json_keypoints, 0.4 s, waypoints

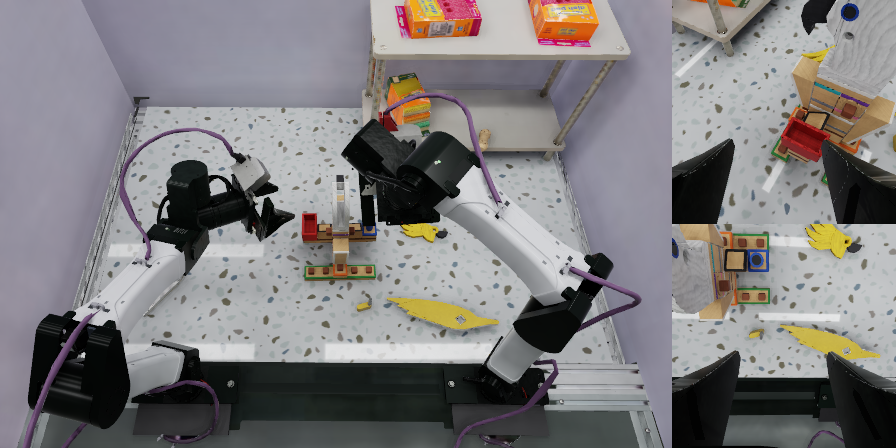R 235 -92 275, 50 -3 -87, 4 -100 6, 70. L 309 120 198, 49 -83 -25, -86 -51 0, 72. Camera -170 15 961, 49 0 -87, 0 -100 1
{"right": {"points": [174.9, -88.6, 378.6, 232.8, -47.6, 271.9, 236.6, -137.3, 277.4]}, "left": {"points": [250.5, 219.9, 228.0, 269.8, 96.5, 197.7, 349.2, 143.3, 197.9]}}

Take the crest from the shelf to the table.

{"right": {"points": [293.2, -214.9, 332.2, 296.2, -172.2, 211.2, 346.8, -247.3, 220.2]}, "left": {"points": [250.5, 220.0, 227.9, 269.5, 96.4, 197.6, 349.6, 143.6, 197.8]}}
